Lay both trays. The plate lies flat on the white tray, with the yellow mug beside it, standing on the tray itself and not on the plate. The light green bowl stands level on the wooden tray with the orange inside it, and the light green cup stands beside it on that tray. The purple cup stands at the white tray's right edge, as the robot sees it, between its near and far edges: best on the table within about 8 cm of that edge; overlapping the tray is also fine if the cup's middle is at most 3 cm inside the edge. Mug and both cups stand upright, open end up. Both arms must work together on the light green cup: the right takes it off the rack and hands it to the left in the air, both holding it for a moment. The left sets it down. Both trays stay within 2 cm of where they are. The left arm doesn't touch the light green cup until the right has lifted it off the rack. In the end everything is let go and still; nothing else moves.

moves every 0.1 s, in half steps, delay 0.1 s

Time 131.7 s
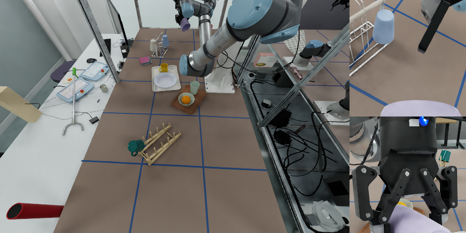C555 R516611590496548412400500504082 L515625576499585552582471549071

R510500501502506499460 L499504498501344403490
R516500499502508499460 L499504498501342403490
R522500497503508501490 L500502500501342403490
R519502497502506499462 L500502500501372421490
R519502497503506501477 L500502500501376425490
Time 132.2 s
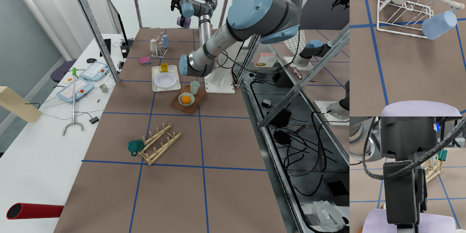C555 R518611590493549413400500508042 L515625576499585552509448585071

R519502497502506499491 L500504500501384428490
R519502497502506499491 L499504498501394435490
R519502497502506499500 L499504498500400438490
R518502498502506499500 L499504498500406442490
R516502499503506501500 L499504498501412447490
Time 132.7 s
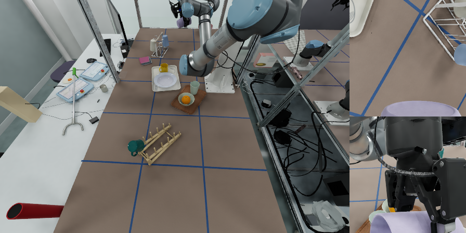C555 R521611590491550414401500511033 L515625576499585552445456571071

R515502497 L499504498499420451490
R511502498 L500504500500440464490
R511502498 L499504498498448468490
R511502498502504499500 L500502500500452471490
R511502498 L500502500499454472490
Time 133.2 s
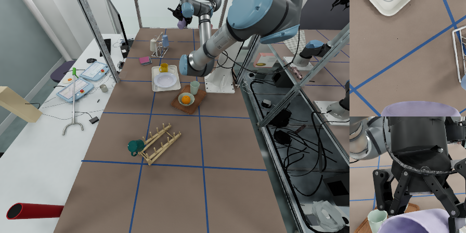C555 R523611590489550414401500513033 L515625576499585552416471546071

R511502498 L498504501499454472490
R511502498 L498504501499456472490
R509502499502504499500 L497504499500456474490
R508502497 L499504498500464478490
R508502497 L499504498500468481490
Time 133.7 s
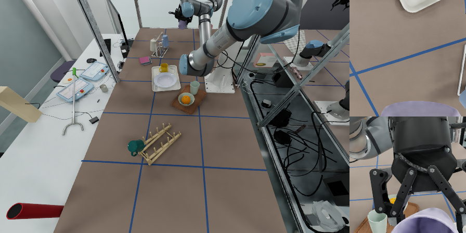C555 R524611590488551415401500515033 L515625576499585552405483525071

R508502497 L499504498501472483490
R508502497 L499504498499474484490
R509502499500502500500 L499504498499474484490
R509502499 L499504498499474484490
R509502499503504501500 L499504498499476484490
